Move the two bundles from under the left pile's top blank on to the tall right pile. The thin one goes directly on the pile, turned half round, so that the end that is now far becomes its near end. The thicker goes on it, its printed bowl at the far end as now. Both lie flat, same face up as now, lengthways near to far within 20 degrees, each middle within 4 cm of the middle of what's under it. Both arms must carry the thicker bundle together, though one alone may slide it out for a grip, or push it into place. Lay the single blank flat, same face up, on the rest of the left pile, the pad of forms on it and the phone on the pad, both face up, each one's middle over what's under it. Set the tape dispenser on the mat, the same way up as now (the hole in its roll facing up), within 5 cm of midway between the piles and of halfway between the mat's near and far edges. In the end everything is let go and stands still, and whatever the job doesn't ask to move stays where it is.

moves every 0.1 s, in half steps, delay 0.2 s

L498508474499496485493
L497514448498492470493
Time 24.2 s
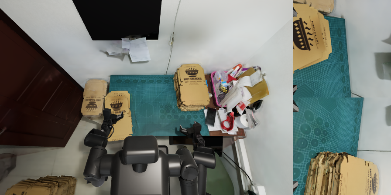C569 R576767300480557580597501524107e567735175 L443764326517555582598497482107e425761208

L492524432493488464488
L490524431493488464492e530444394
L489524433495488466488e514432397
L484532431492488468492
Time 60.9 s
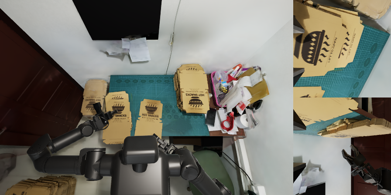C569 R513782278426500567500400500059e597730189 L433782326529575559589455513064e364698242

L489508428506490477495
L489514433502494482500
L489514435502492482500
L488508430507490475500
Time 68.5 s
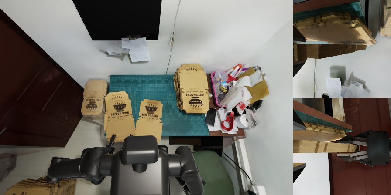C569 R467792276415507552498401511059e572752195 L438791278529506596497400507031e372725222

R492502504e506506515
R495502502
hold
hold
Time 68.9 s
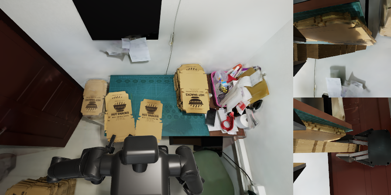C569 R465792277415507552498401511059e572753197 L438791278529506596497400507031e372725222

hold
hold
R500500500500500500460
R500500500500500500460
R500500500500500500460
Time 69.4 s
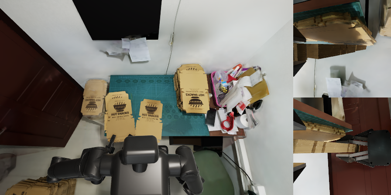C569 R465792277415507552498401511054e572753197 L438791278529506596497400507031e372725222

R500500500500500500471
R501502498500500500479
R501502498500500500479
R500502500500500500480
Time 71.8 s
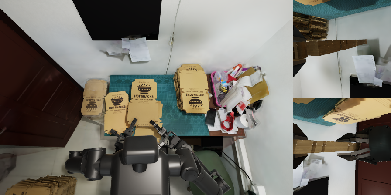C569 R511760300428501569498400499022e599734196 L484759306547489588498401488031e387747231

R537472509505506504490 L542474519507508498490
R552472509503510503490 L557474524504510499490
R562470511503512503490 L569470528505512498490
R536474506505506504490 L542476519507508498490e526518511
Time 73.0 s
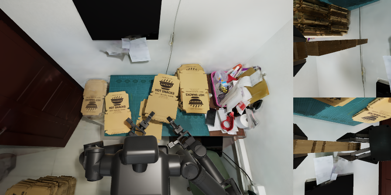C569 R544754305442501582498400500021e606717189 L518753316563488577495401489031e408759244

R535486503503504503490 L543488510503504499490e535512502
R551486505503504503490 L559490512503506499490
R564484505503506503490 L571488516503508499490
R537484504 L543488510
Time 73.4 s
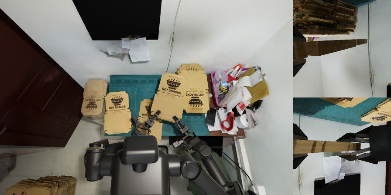C569 R553754306446501584498400500021e606714188 L528753318566488574495401488031e415762247

R537486504503504503490 L544490509503504499490
R554488504503504503490 L561490513503506499490
R564486505505506504490 L573490515503506497490
R535486503506504502490 L543488510e540504507
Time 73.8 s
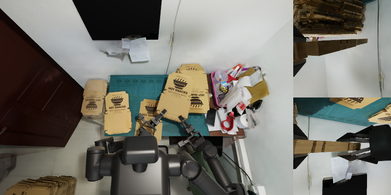C569 R564754306449501586498400500021e607711187 L539753320569488571494401489031e424763250

R534488505503504503490 L543490510503504499490
R549490506 L557494511503506499490
R553488506503504503490 L561492513503506499490
R528486505 L535488510
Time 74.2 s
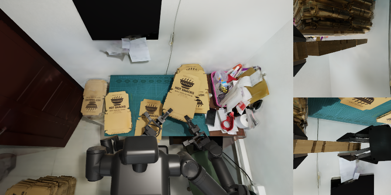C569 R574755307453501588498400501021e608710187 L550754322572488569494401489031e433764253

R520494505 L527496507
R521502505503500503490 L529504508501502498490
R521504505 L528504510
R511496506 L516496508
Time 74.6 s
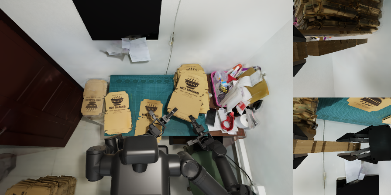C569 R583757308455502589498400501021e609709189 L559756323574489567494401490031e440763255

R504496506 L510496508
R501500504503500503490 L506498506
R501500504 L506498506e504494518
R499498504 L504496506e504494520
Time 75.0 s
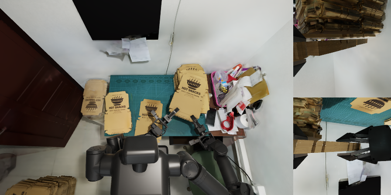C569 R585759308455502589498400501021e610710191 L561758323574489566494401490031e443763256

R499498504 L505492504
R499498504 L505494504501500498490
R499498504 L504496506
R501500504501500503490 L505496504
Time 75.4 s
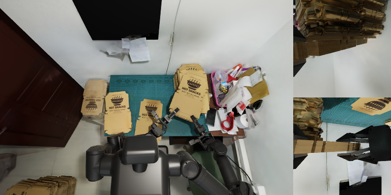C569 R586761308455502589499400501021e611710192 L562760324574489566494401491031e444763258

R499498504 L505494504
R497496503 L503492503
R497494501 L504492501e500496513
R497494501 L504492501e501496511
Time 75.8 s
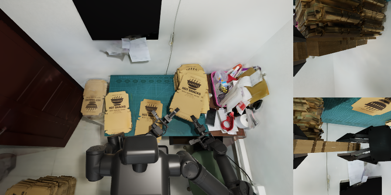C569 R586762309455501589499400501021e611711192 L562760324574489567494401491031e444762258

R496494501 L502492501
R496494501 L502492501
R496494501 L500492500
R496496501 L500494500
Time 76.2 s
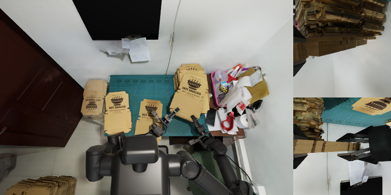C569 R587762309456501590499400501021e611711192 L562760324574489566494401491031e444762259

R496496501 L500494500
R496496501 L500494500500500500528
R496496501 L500496500500500500528
L500500500500500500523
L500514500497500503507
L500516500
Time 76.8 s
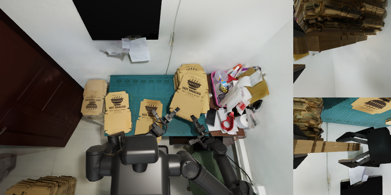C569 R586761309455501589500400501021e611711192 L563757324574486566492401488057e444762259

L500514500
L497510501
L497506501
L497504501
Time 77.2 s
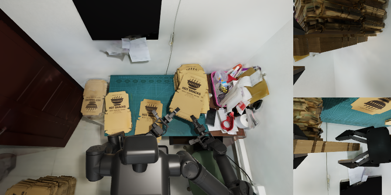C569 R586761309455501589500400501021e611711192 L563758324574488566493401490058e444762259

hold
R520498496500492500490 L477502480
R540498495500486500490 L455502459
R554500495500484500490 L447504450
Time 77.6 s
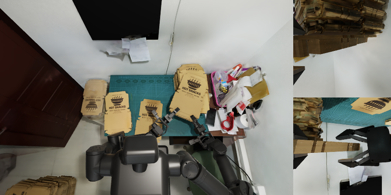C569 R586761308454501589500400501021e612710194 L562759324574488566494401490058e443762259

R556502496500484500490 L443510463498498499500
R557502500501484498490 L437518474
R552500501501486498490 L439520481498498499500
R554498504501486498490 L438520483497496501492
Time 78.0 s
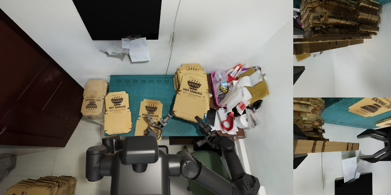C569 R595761307442500582501400501021e618707203 L551760316573489567494401490058e432764254

R556498504501484498490 L436522482497496501492
R552500507500486500490 L441522482497498501495
R552500509500486500490 L439522481497496501494e450494460
R554500510501484498490 L436520482498496499495e450492455
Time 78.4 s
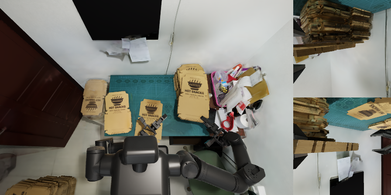C569 R605761306432500574500400501021e623704216 L538765313572491569495400492051e421763249

R551500511501486498490 L438522485497496501500
R531500508499494497490 L437520487497496501495
R513500505 L436520484497496501495
R508500501 L438520485
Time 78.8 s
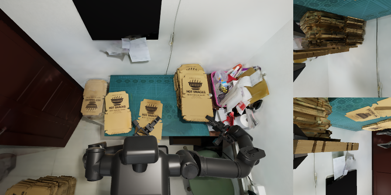C569 R613761308425500566500400501021e626699233 L525770309570492571496400493046e410761242

R508500501503502499522 L441522480497496501495
R506500500503502499522 L441524474e461480459
R504502501500500500518 L452522475497496501500e469482462
R503506499 L455524470
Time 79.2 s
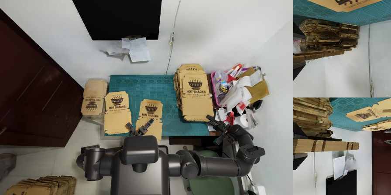C569 R614761308425500566500400500031e626699234 L513774305569494572497400494040e401757237

R501508496e500504494 L457524460498496499500
R501506496e499506489 L466526465
R500498481502508501500 L475526456497498501494
R500500458500512500500 L474528447499498502494
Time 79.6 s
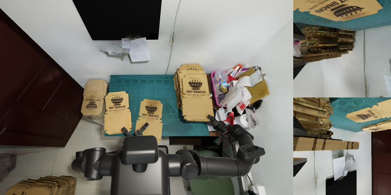C569 R615761308425500566500400500042e625700231 L503780298567496574498400496039e395753230

R502492463503514503500e486526417 L480530449
R494494468502512501500 L486528449497498501500
R493502459501512503500 L489530439e505496453
R493502459501512503500 L494530437e507496454
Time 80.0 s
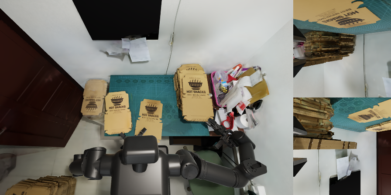C569 R615761301430501572499400501042e623705218 L499785289566496575498400496034e393751225

R481506475499514502494 L493530440496498501495
R474506485501518503494 L493530440497496501495
R471506486501516503500 L494530437
R461508495501520503489 L496534437
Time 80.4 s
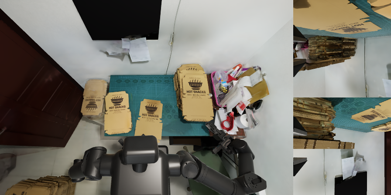C569 R614761294440502580499400501038e617707202 L496791276564497576499400497030e395750216

R453510503503524503490 L495538439497498501500
R454508503502518505494 L495532452
R447510505502522505489 L499540466
R440512509502530505490 L498554476
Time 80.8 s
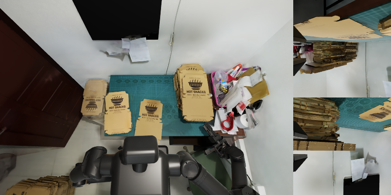C569 R609762293453502588498400501028e609709190 L495797265564498577499400498029e397751211

R430512506504532508485 L506552496e530514485
R429510510504530506490 L511542512e530516491
R447506512504516506494 L515522530
R466500512506502508500 L520508534
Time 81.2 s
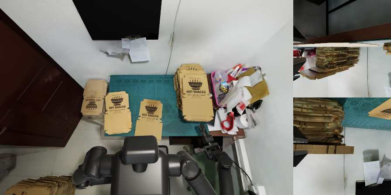C569 R600764293477503597497400502010e596714177 L496808262564499577499400499029e402753209

R481502512502498505500 L519500536
R482502511 L516500527
R480502510503496503500 L513498524
R482502511505498504500 L511498518
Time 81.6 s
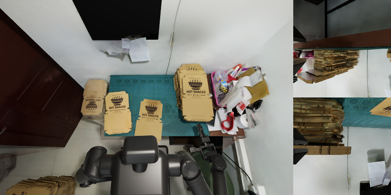C569 R598764293479502598499400502008e590716174 L500809268564499577500400499029e406755211

R487502506 L509498516
R492502504 L508498513
R495502502 L506498513
L506498513
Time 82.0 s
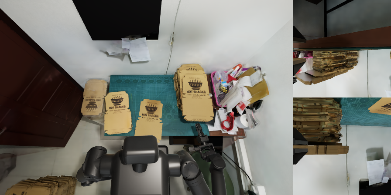C569 R596764295479500598500400500008e590717174 L502809270564499577500400499029e407756212

L506498513
L506498513
L504500508
L501500504
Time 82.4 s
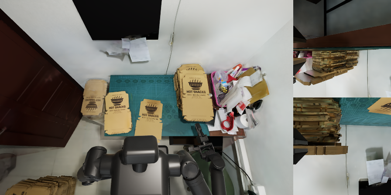C569 R596764295478500598500400500008e590718175 L503809272564499577500400499029e407757213

hold
L501498503
L501498503
L501498503
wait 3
R500500519 L499498502500500500472
R500500538 L500500500500500500472
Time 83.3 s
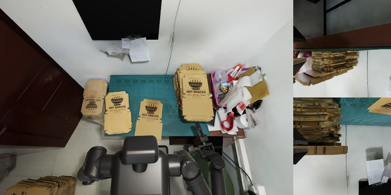C569 R596764295478499598500400500008e590718175 L503809273564499577500400499029e408757213

R501496553 L500500500500500500484
R501496558
R501496559
R501496559
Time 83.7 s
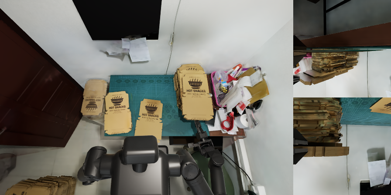C569 R596765304479500598500400500008e593722179 L503809273564499577499400499002e408757213

R501498559 L496474501
R503496558 L494446500
R503496558 L486440497
R503496560 L480444497498498499499
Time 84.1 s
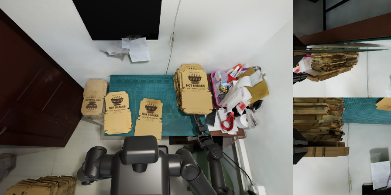C569 R596765314478500598500400500008e597727186 L502806273564499577500400499002e406756213

R501496558 L455464502498494499499
R502496556 L437478504498490499499
R502496539 L450492504499492502499e474476485
R500496517 L452496505500494500499e476476483
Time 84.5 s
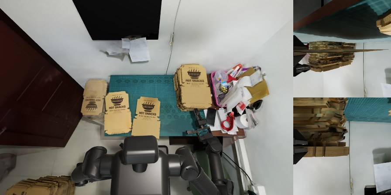C569 R597765325478500598500400500008e600731194 L496796274561499579500400499002e398751212

R501498504 L437498506498492499499
L434500507497490501499
R505498472492500499500 L437498506500490500499
R511500443484502499500 L430498506500490500499
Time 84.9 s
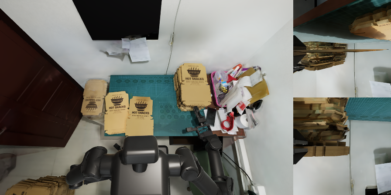C569 R597764328478500598500400500008e601732196 L484796275557500582500400500002e392746210

R512502434484504499500 L434500507497492501499
R521502446482504498500 L436498508498492499499
R530502455477504499500 L432496508500490500499
R529500464482504498500 L439498506499492502499
